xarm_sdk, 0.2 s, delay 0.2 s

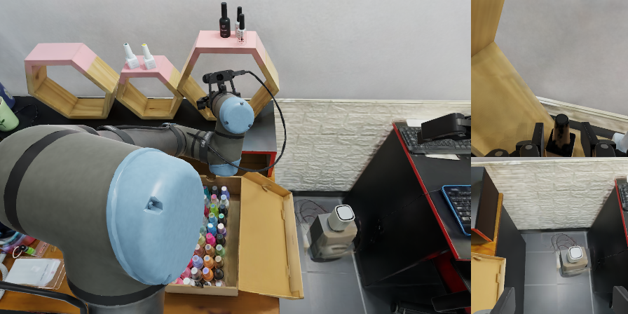R 372 -363 449, 47 1 -88, 0 -100 -1, 88. L 726 94 238, 82 27 -50, 31 -95 0, 38. Camera 69 -7 797, 59 3 -81, 4 -100 -1
right.set_servo_cartesian([371.9, -363.4, 449.1, -179.4, -28.1, -0.5])
right.set_gripper_position(850)
left.set_servo_cartesian([725.7, 94.0, 237.6, -179.8, -60.2, 18.0])
left.set_gripper_position(368)

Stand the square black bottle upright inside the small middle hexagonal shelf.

left.set_servo_cartesian([739.9, 98.5, 228.9, -179.7, -60.2, 17.9])
left.set_gripper_position(4)
